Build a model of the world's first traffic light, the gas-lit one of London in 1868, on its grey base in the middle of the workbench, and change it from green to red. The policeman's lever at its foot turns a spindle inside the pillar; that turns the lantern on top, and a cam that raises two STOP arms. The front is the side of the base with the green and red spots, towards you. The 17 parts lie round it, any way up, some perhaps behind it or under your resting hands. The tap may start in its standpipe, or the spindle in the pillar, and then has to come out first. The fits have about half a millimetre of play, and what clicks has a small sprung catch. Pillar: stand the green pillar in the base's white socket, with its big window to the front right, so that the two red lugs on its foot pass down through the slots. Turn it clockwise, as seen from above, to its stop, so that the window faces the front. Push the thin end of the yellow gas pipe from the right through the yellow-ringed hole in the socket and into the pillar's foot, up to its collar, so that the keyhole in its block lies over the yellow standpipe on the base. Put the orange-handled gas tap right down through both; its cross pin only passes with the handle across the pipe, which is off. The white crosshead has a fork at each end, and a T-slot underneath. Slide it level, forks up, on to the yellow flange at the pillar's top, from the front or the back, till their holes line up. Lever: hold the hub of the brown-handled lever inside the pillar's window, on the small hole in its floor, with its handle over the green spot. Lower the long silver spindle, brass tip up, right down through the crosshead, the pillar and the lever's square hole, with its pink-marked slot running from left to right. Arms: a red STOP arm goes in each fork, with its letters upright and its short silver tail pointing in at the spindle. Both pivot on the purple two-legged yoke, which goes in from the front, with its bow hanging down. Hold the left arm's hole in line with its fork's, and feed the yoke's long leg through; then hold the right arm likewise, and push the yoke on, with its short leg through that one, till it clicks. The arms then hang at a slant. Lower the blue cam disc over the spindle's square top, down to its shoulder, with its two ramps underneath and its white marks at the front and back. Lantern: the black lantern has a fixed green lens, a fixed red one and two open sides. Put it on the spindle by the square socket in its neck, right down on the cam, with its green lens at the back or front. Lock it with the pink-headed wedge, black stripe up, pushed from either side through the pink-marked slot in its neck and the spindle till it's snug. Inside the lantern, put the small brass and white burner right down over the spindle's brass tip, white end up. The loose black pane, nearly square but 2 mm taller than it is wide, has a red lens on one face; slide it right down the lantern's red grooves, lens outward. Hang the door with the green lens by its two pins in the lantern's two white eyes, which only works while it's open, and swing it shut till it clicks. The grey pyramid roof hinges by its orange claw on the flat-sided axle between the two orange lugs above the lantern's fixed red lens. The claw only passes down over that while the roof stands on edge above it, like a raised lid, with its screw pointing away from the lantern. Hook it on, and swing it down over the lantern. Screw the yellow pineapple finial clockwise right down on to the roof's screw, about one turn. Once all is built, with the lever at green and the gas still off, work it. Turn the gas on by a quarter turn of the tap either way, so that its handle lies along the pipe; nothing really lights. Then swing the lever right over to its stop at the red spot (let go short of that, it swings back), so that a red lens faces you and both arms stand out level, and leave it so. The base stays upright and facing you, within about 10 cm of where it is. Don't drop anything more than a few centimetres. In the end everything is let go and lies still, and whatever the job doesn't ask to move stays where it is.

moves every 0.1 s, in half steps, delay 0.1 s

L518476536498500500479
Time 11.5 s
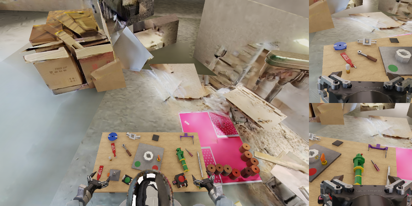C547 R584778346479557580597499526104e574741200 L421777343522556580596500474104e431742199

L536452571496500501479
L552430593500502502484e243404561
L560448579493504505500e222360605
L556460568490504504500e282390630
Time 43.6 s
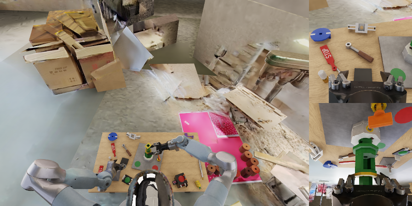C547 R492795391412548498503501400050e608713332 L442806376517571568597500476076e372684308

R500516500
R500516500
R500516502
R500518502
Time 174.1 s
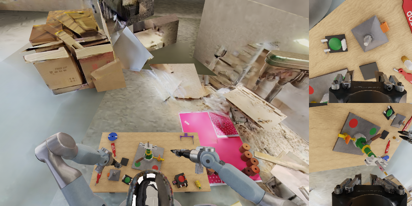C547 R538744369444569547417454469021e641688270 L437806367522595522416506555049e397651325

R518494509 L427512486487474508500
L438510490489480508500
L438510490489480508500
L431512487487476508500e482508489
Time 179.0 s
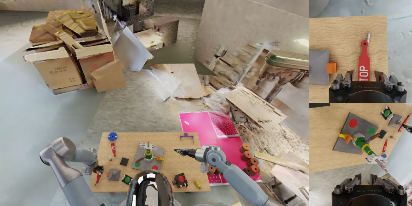C547 R541743370442567546419451468021e641691264 L396828358499600500400499505044e392667328

L503500504500500500472
L503500504500500500484
L503500504500500500484
L503500504502500500484
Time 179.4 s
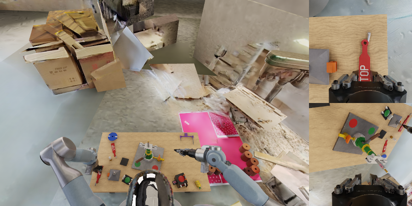C547 R541743370442567546419451468021e641691264 L396828358499600500400499504027e392667328

hold
hold
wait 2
L502474502
L504450501502498498490
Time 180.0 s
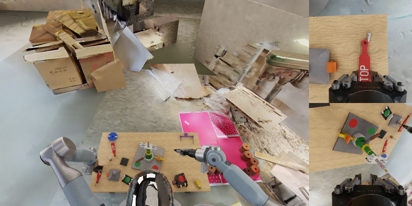C547 R541743370442567546419451468021e641691264 L396828358499600500400499504027e392666327

L507444505506488487490
L513450504509480478490
L512460500510476474490
L515464504512476474490
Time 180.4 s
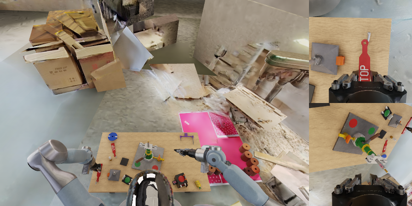C547 R541743370442567546419451468021e641691264 L398818358510599505401510495027e386660319

L512468502510476474490
L515466504512476474490
L515466504512476474490e453508423
L514466502512476472490e457512422
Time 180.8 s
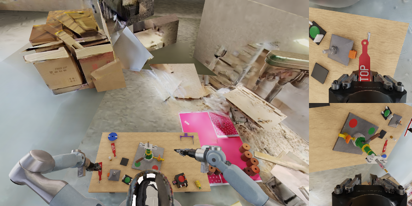C547 R541743370442567546419451468021e641691264 L401811359527595515407529479027e377659305

L517466503512474472490
L513466504510474474490
L515466504512476472490
L515466504512476472490
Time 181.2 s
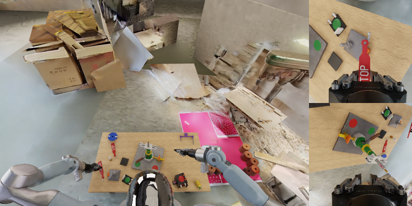C547 R541743370442567546419451468021e641691264 L404805359541587528420549466027e370662291

L514468502510476474490
L515466504512476474490
L515466504512476474490
L514468500510476474490
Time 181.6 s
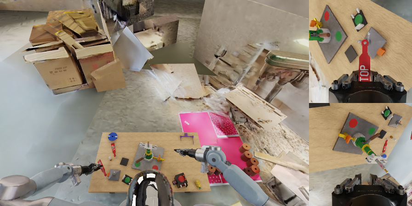C547 R541743370442567546419451468021e641691264 L407798359551575543438566458027e367664281

L514466502512476474490
L514468500512476474490
L514470500510476472490
L516470501510476472490
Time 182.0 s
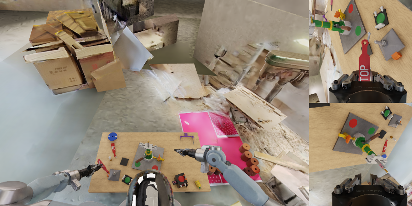C547 R541743370442567546419451468021e641691264 L410791360555560558461580454027e366664277

L519470505510476474490
L526470508510476474490
L535472514510478474490
L542474521512478472490
